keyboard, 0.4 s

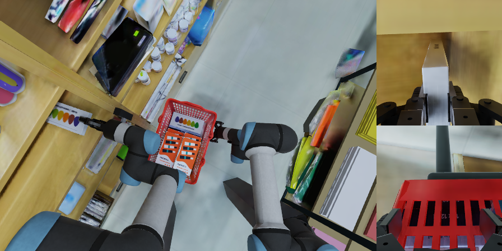R 146 1460 127, -60 77 19, -31 -1 -95, 73. L -386 828 110, -93 23 30, 21 97 -7, 15. Camera 889, 0 99 11, 100 0 0

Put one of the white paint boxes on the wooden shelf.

R> x1 L> a2 f4 w1 k1 l1 z20
